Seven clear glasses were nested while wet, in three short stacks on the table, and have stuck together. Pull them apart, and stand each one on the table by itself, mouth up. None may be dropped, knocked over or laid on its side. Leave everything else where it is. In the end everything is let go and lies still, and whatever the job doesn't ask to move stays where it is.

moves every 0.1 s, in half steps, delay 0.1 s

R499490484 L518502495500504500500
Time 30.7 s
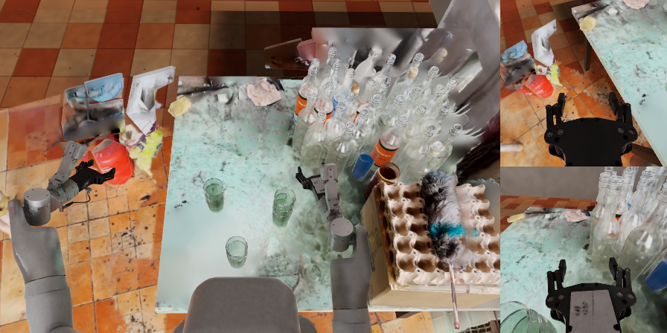C561 R555770399482526595598499519070e571766258 L394768398530556577593501464070e398743272

R499480470 L535502491502508499500
R496468433503498501500 L574506481505514497500
R493462404503494501500 L603510474508520494500
R484480380504488502500 L623514467510524493500
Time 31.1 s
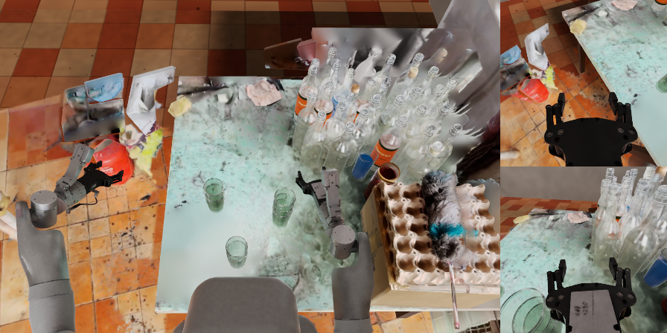C561 R554765390480525595598499520070e572765250 L404768396536553577590501457070e399745269

R478496372507484503500 L627512467510526493500
R474536380507482503500 L632510466512526492500
R467560394507482503500 L632510466512526492500
R465584420501486502500 L632512463509526492500
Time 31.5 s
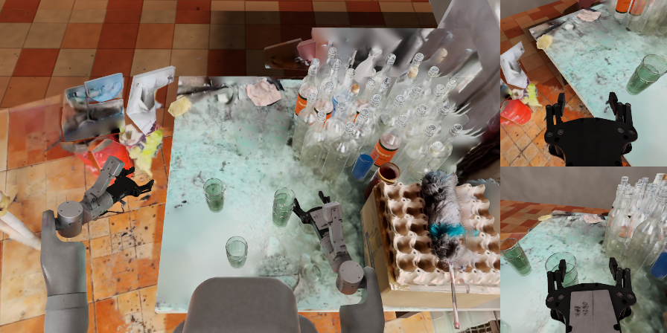C561 R549764368469517593595500532070e575760228 L429769390551545573582501442070e404750264

R464588440501488502500e507476457 L632508463508528490500
R471568461501492502500e505486479 L632506463509528489500
R480550475497494499500 L632506466509526489500
R490522490 L633508465508526490500
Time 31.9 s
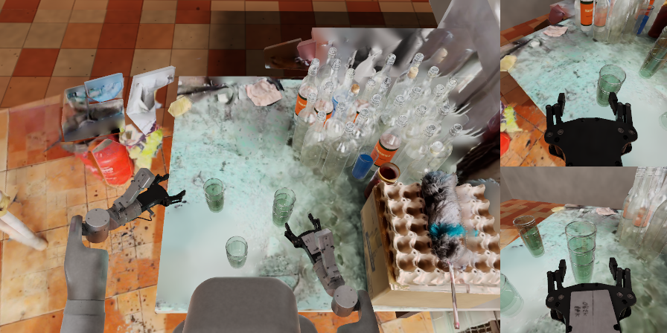C561 R543778357462515591592500538070e576755219 L454770383567536565570501428070e410755261

R495508496 L633508465508528490500
L632508466508528487500
L630508470507528486500
L631514472507528486500
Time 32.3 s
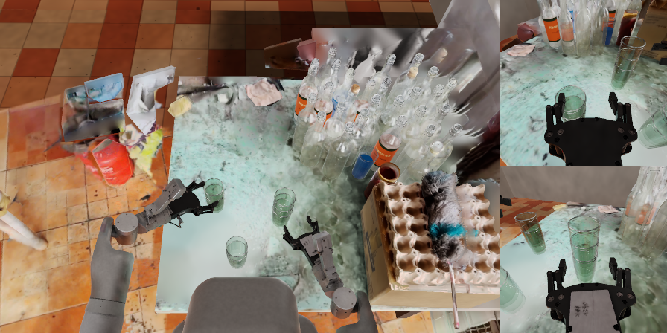C561 R542780356461516591592500539070e576755218 L480772376581527553555500416070e417758263

L630516475509530484500
L625534481507532481500
L616548489507532481500
L591564496503528486500
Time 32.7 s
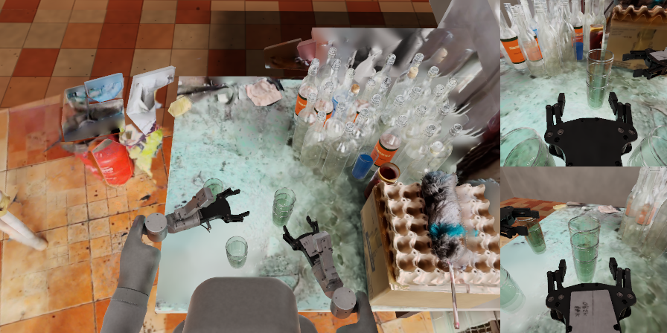C561 R542780356461516591592500539070e576755218 L505777371593513535535501406070e427761271

L569570502500526490500
L542556505499518496500
L528536505499512498500
L512514504e501486530
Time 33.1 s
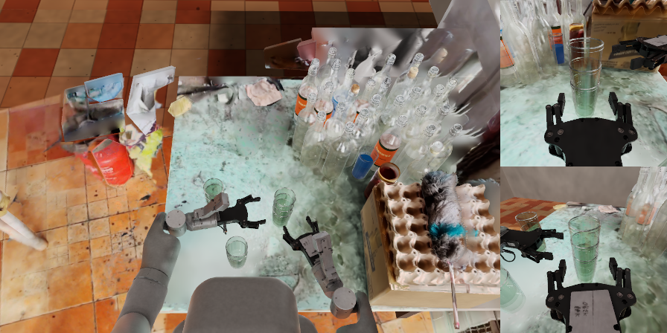C561 R542780356461516591592500539070e576755218 L517789371598507520520500402070e437759283

L505504504e492492513
hold
hold
hold
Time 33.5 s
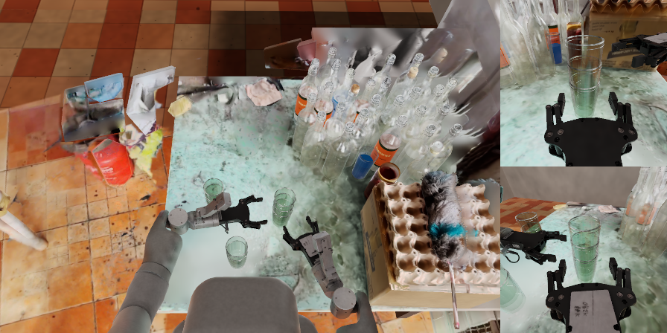C561 R542780356461516591592500539070e576755219 L519790371598507518518500402070e438757287

hold
R492498517 L515496504
R483494536 L530492509
R472486562 L553488510
R467482576 L566488511
R471484571 L562492509e521488524
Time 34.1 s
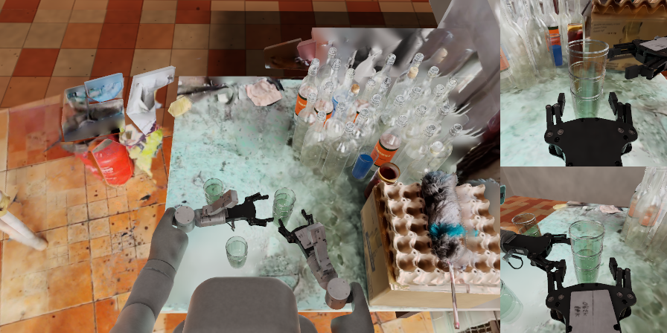C561 R538780364461517590592500540070e575759225 L525789373598507519519500402070e440756289

R476488560 L552496508e517486525
R484494545 L537502504
R488494535 L531500503
R495496521501502502477 L517500503500500500477
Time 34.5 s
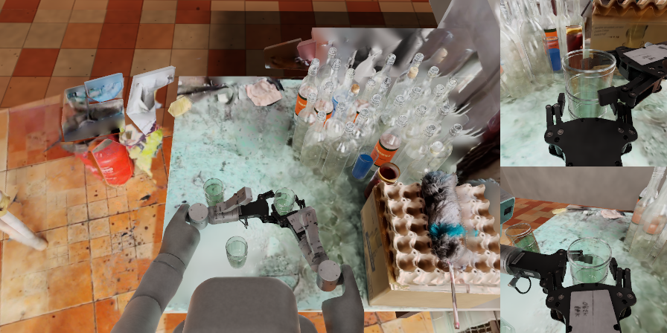C561 R533779374461516591592500540070e572763235 L534788375598507518518500402070e444754293

R500496510501502502477 L507500500500500500477
R502498503500500500484e513498505 L502500499500500500485
R501498502500500500487e515498504 L502500499500500500487e492498503
R501498502500500500487 L502500499500500500487e492498503
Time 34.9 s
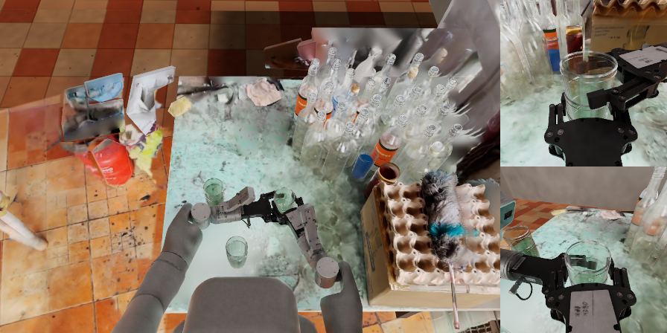C561 R533779376461516591592500539062e572764237 L535788375598507519519500402061e445754294

R501498502500500500487 L502500499500500500487
hold
R501494502
R501488502
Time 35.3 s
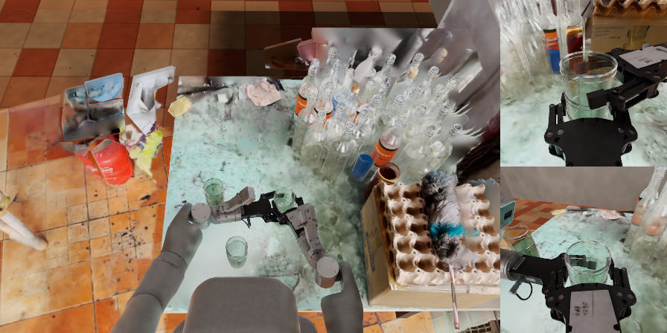C561 R533779376461516591592500539062e573764237 L536788375598507519519500402061e445754294

R500482500
R500478500
R498470501
R498466501
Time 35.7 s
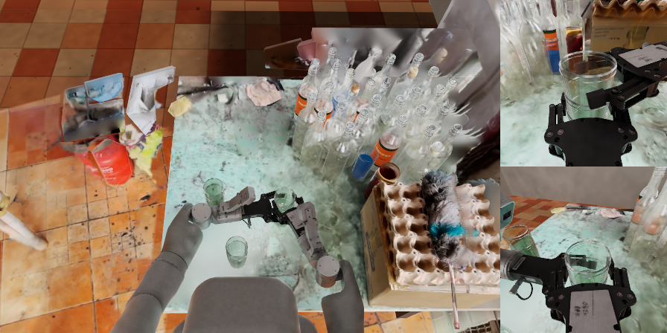C561 R533778375461518590592500539062e573763237 L536788375598506518519500402061e445754294

R498470501
R497472502507500503490 L498504501
R497476502507500503490 L498506501
R497476502507500503490 L497506499
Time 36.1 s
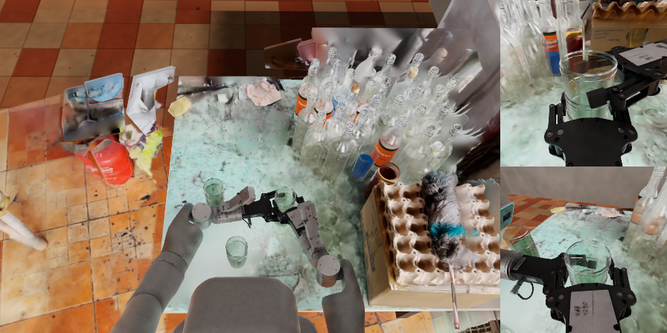C561 R534777375462519590592500539062e573763237 L536787375598506519519500402061e445754294

R497478502 L497506499
R498492501
R501496502
hold
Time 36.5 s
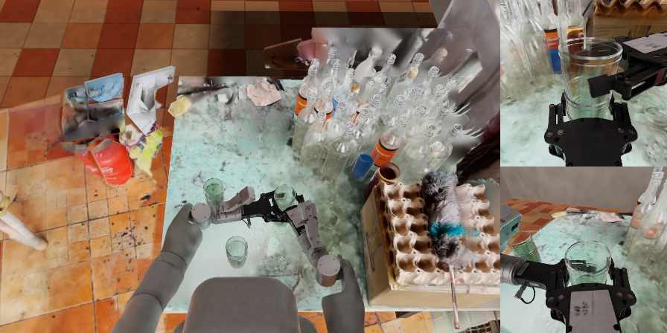C561 R533774376461516591592500539062e573763237 L536788375598507519519500402061e445754294

hold
R500480500
R500464500
R500436500
R501418502
R512416504
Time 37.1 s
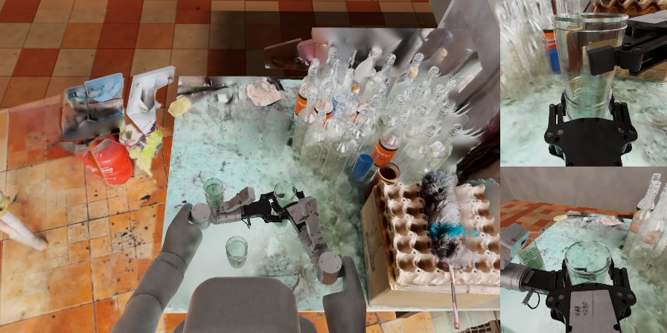C561 R532765376461516591592500539062e573764238 L536788375598507519519500402061e445754294

R521426505500504500490
R550458510499514498490
R571476515502520499490
R587524518500524500490
